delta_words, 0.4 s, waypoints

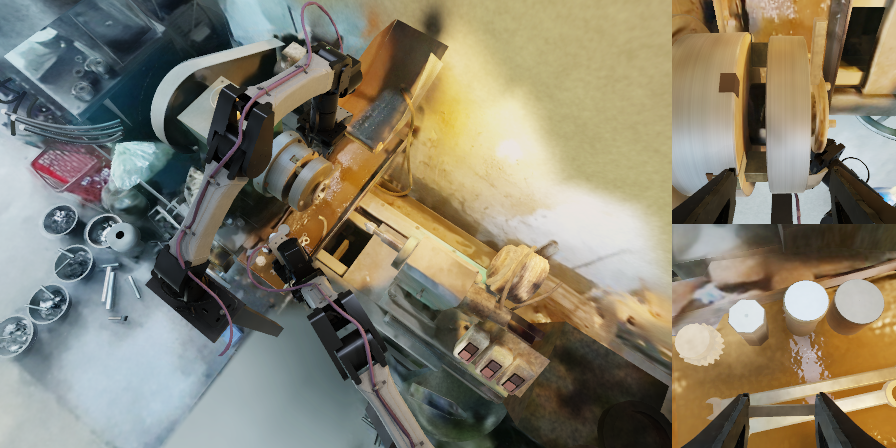R -155 1036 280, -45 74 50, 75 1 66, 33. L -44 786 491, -13 98 -17, 81 0 -59, 47. Camera 819, 0 94 35, 100 0 0

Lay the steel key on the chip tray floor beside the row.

R left 14 down 40 away 10 tipnear 3 ccw 4 tipright 3 close 33 L right 2 down 44 near 3 tipaway 0 open 1
